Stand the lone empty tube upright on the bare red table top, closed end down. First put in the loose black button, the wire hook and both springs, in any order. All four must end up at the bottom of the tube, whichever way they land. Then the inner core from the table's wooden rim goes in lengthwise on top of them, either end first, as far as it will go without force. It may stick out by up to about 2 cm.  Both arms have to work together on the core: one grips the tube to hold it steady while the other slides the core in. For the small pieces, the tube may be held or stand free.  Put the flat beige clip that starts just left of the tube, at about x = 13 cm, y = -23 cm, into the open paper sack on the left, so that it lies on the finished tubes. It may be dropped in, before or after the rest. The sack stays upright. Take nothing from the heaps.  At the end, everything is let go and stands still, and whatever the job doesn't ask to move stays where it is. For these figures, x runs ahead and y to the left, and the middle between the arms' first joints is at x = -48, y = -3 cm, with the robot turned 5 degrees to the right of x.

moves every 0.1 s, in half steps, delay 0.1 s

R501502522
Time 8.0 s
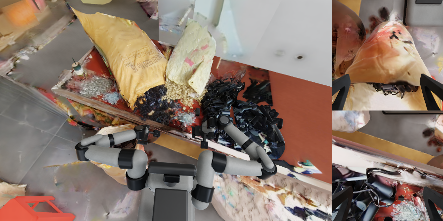C558 R561764357502600501400502508089e616703294 L466785363498600502494502400089e410698311

R503500544502500498500 L500502496
R501512576506502498490 L498502496
R494520595508500496490e472554568
R497528608510502493483e463544577
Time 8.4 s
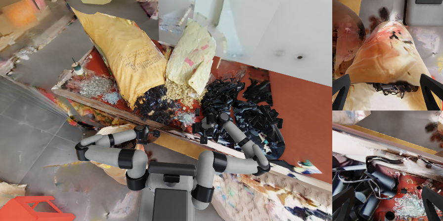C558 R563767367503600502400503509082e614712300 L466785363498600502494502400089e410698311

R497518616516500493490
R498512622518502493483
R495522615513502491490e445526576
R495526611511502491484e439512574
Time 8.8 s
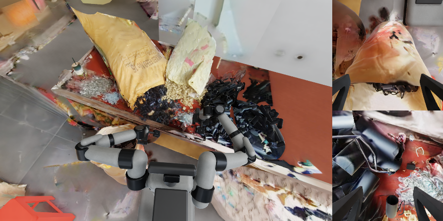C558 R564775392511599510401509513057e603722317 L466785363498600502494502400089e410698311

R493518615514500493491
R493518607512500495488
R490526593508500497494
R486524563506498500495e447490545
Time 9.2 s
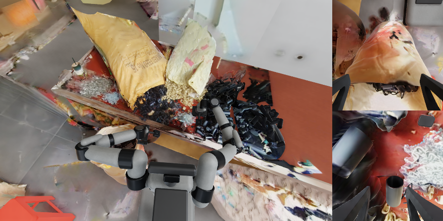C558 R566781412516597516402514515042e592726328 L466785363498600502494502400089e410698311

R486518539e468478528
R495500522
R505492514
R498492504
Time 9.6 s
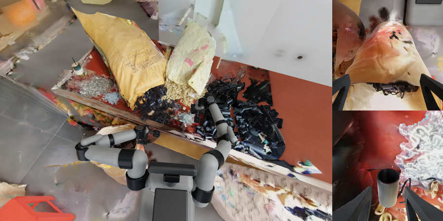C558 R565784416516597517402513515041e586725333 L466785363498600502494502400089e410698311

R498494504
R500492504
R500494504
R500494502
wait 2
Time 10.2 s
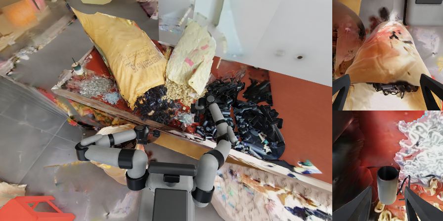C558 R565784417516597518402513514041e586725334 L466785363498600502494502400089e410698311

hold
R500504502
R502510504500502498500
R503520508
R503524508
R500526504e490504505
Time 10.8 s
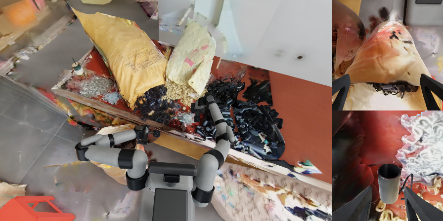C558 R565785419517597519402514515041e585725334 L466785363498600502494502400089e410698311

R500528500
R502522500
R498516502
R496510502
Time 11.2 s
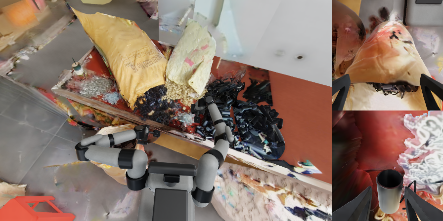C558 R566789419517597519402514515041e583726335 L466785363498600502494502400089e410698311

R498508498
R500506498500500502494
R500504498500500502494
R502504498498500500487
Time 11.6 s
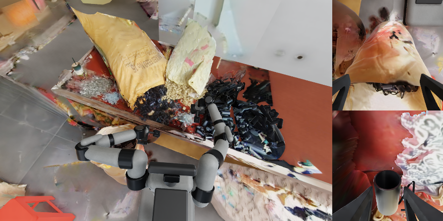C558 R565789419516597518402513515035e583726335 L466785363498600502494502400089e410698311

R500502498500500500487
R502502500500502500487
R500502500500502500494
R502502500500502500494
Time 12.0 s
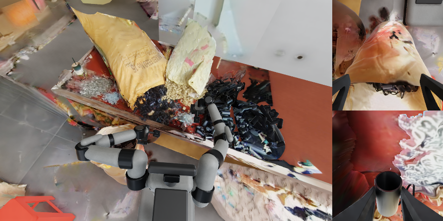C558 R565789419516597519402513515031e583727335 L466785363498600502494502400089e410698311

R502502500500500500494
R502500500500500500504
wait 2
R500494500500506504500 L522496505500504500500
R500488500499510508500 L545494507500510500500
R504472500499526522500 L583496515500524500491
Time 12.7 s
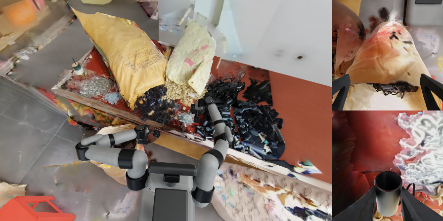C558 R565789419514597517402511518031e585726334 L470785364499600502491502400089e412700314

R506458502500542536500 L602500522500532500491
R516450503503550540500 L616498529500540498486e561512580
R516456501501552542500 L620496530500544498491e569506578
R512468497499552542500 L620494532500550500484
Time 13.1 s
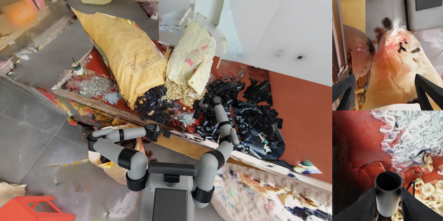C558 R565780420492598518414484548031e591725329 L490786368499600501467501405070e422704327

R514472497499552542500 L622496528500554500490
R512470497499550544500 L620496526498554500484
R510468499501552546500e543500453 L620496526498554500490
R510468501501552544500e541498453 L620496528500554498484
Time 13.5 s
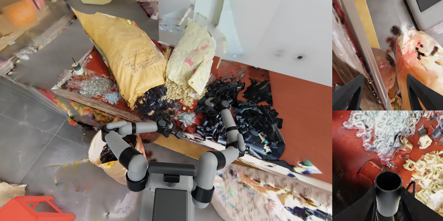C558 R567773421469592525446462575031e599727321 L512786373499600500435499424047e436706338

R512466499499550542500 L620492530502552498491
R508466497499550544500 L618496529500548500487
R512462499501550542500 L620498526498544500492
R508466499500538532500 L612500521498536498490
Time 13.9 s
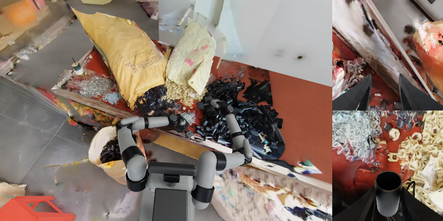C558 R569765421454580539490452587031e606727313 L534785381499600501414500450029e452711346

R504470498500528524500 L601508516498530498500
R500480500501514514500 L573514507500520500500
R500492500502504504500 L548518503500512500500e554502505
L524512498498508500500e528494502
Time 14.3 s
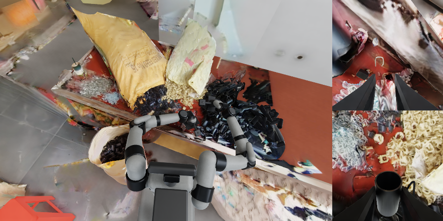C558 R569761421451575544505452587031e608727309 L549787384500600500407500463024e466714349

L508504503
L504498500
L504498498
L504498498
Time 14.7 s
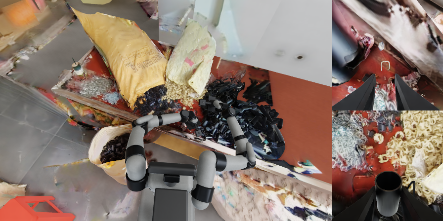C558 R569762421451575545505451587031e608727309 L550788384500600500407500464024e468714349

L504498498
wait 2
L502504500
L500510498
L500520498
L498526496
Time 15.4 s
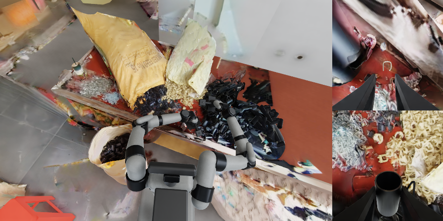C558 R569762421451575545505451587031e608727309 L550788384501600500407501464024e468714349

L496524496
L496520498
L498518500
L498520498
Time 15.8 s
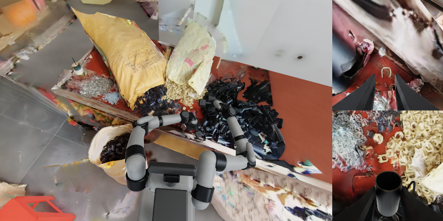C558 R569761421451575545505451587031e608727309 L550791384501600500407501464024e469715349

L498516498
L498512500
L498514500e504498500
L498514498
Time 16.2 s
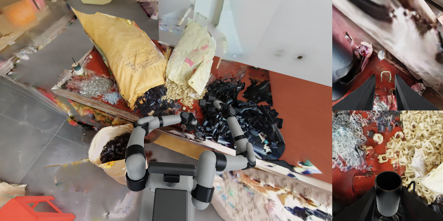C558 R569761421451575545505451587031e608727309 L550794384501600500407501464024e469716349

L496512498
L496508500500500500495
L496508500500500500495
L496508500500498500492
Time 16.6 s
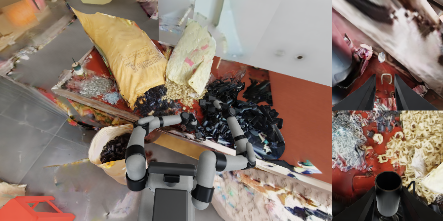C558 R569761421451575545505451587031e608727309 L550794384501600500407501464019e470716349

L496508500500500502492
L496508498500500502492
L496508498500498500495
L498508498500500500495
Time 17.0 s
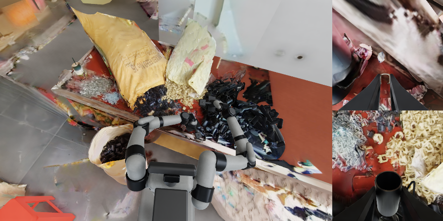C558 R569761421451575545505451587031e608727309 L550794384500600500407500464011e470716349

L498508498500500500495
L500508498500500500495
L498508498500498500506
L498508498
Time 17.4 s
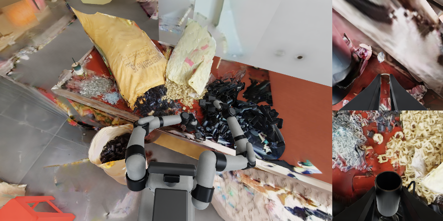C558 R569761421451575545505451587031e608727309 L550794384500600500407500464011e470716349

L498508498
L498508498
L498508498
L498508498
L498508498
L498508498
L498508498
L498508498
L498508498
L498508498
L498508498
L494492496498492500500
L488476497494482498500
L470452494488460497500
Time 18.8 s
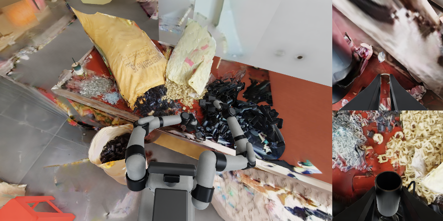C558 R569761421451575545505451587031e608727309 L550793382501600498409500459011e467715349

L450436495484442499500
L444432502482434497500
L444442500480434497500
R489502481501506508500 L441450494478432497500
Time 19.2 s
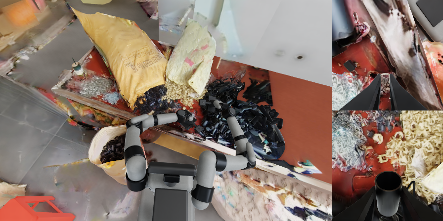C558 R569761421451575545505451587031e609727307 L541781381508599487435495425011e459711348

R480504463501510516500 L441450492478432497500
R468522438500522530500 L437452494480434495500e447480487
R465536426497534542500 L432456494482436495500e443486484
R461548418495538548500 L432470498486450499500
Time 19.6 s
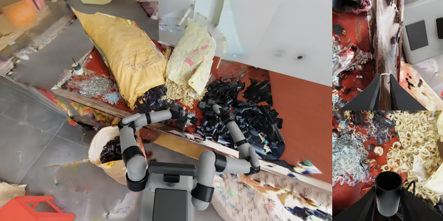C558 R562761412444561555529452583031e613727299 L530772379519596478475483405011e449709346

R467552422495540548500 L440480500490464499500
R471550424497540550500 L464496496494482498500
R469548424497540550500 L484502495496494500500
R467552420497540552500 L498502498
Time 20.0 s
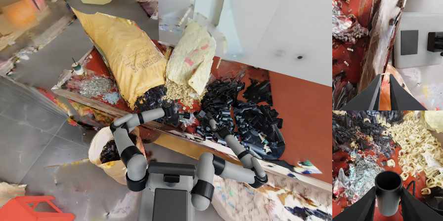C558 R556767398444540573567470568031e617727286 L521769380523595478491480403011e442708344

R465550420497538552500e504494476
R469552426497532544500e496520476
R474548436498526536500
R484532461504518524500
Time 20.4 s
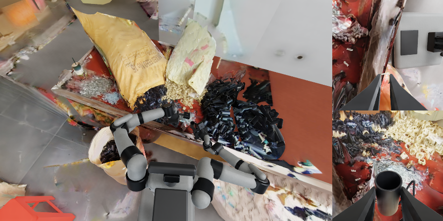C558 R551775386452526584585492552031e617728281 L522769380523595478490480403011e442708344

R489530477501510516500
R496510494503506508500
hold
hold
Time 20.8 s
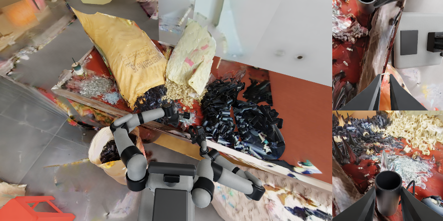C558 R549779381455521587589501546031e615737275 L522769380523595478490479403011e442708344

hold
hold
hold
hold
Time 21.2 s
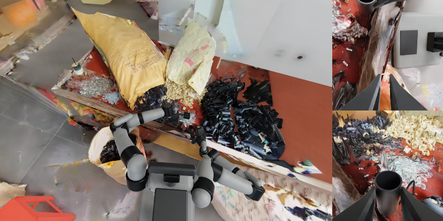C558 R549780381455521587589501545031e614738275 L522769379523595477490479403011e442708344

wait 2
R500504500
R500508498
R500506498
R498506498
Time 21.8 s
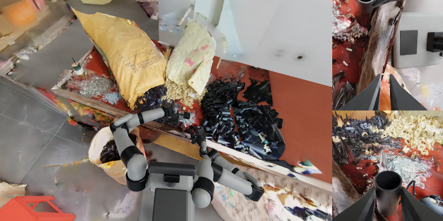C558 R549780381456520588589500545031e614739274 L522769379523595477490479403011e442708344

R498510498
R498512496
R498510496
R496510496
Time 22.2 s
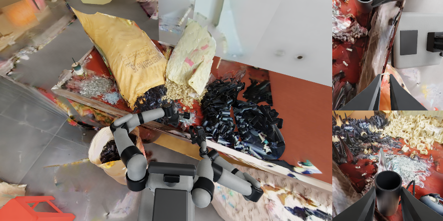C558 R549781382456520588590500544031e613740274 L522769379523595477490479403011e442708344

R496512496
R496512496
R496510498e491518487
R496512496e491518487
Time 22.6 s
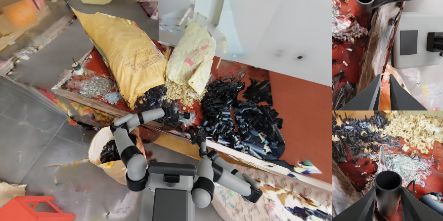C558 R549783381456520588589500545031e613742273 L522769379523595477490479403011e442708344

R498508496
R498504498
R500504498
R500504498
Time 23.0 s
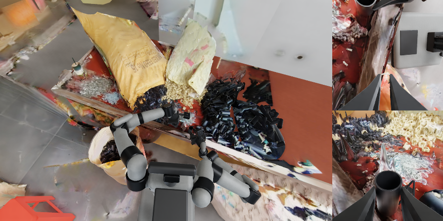C558 R549783381456520588590500545031e612743272 L522769379523595477490479403011e442708344

R500504498
R498504498
R498504498
R500504498
R500504498
hold
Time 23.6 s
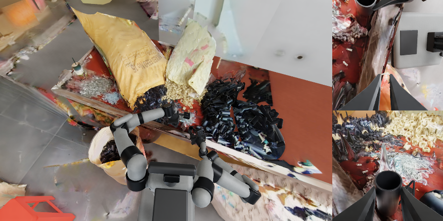C558 R549783381456520587589500545031e612743271 L522769379523595477490479403011e443708344

L516500501
L534500502
L564504504
L581506509
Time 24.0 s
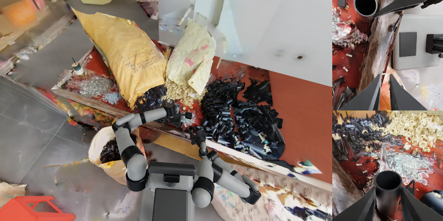C558 R549783381456520587589500545031e612743271 L526769379524594477491478403011e447709345

L591510508
L593514508
L574520505
L556524502
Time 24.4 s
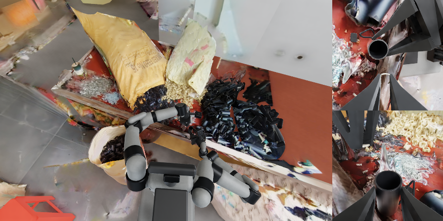C558 R549783381456520587589500545031e612743271 L543771382524594477491479403011e461711349

L530524500
L514522505
L504514504
L502508504
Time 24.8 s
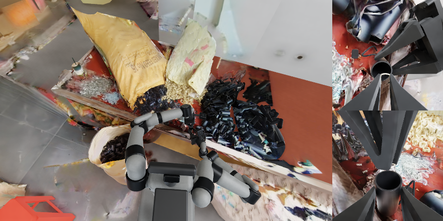C558 R549783381456520587589500545031e612743271 L549775381524594476491478403011e467714350

L502502504
L500502504
L500502504
L500502504
L498502504
hold
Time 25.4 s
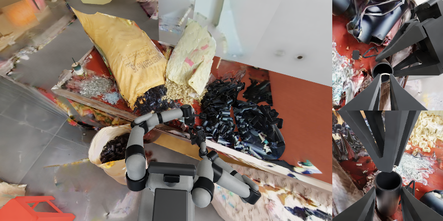C558 R549783381456520587589500545031e612743271 L549775382524594477490479403011e467714350

hold
hold
L500506500
L498512500
L498516498
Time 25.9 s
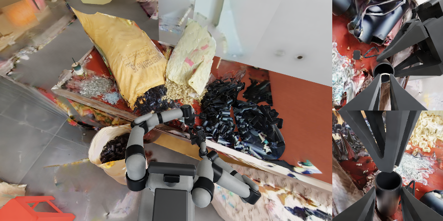C558 R549783381456520587589500545031e612743271 L549776382524594478490479403011e467715350

L498516498502498500500
L500508498502498500514
L500502498500500500512
L500498498498500500508
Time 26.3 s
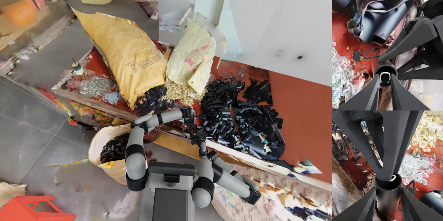C558 R549783381456520587589500545031e612743271 L549778382524595478491480402022e467716349

hold
hold
hold
hold
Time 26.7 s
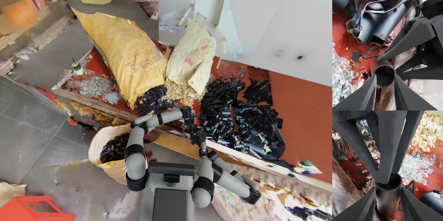C558 R549783381456520587589500545031e612743271 L549778382524595478491480402022e468716350

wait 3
L500496502
L502492504500502500500
L511494523504510506500
L521494541506516508500
L529502548509522511500
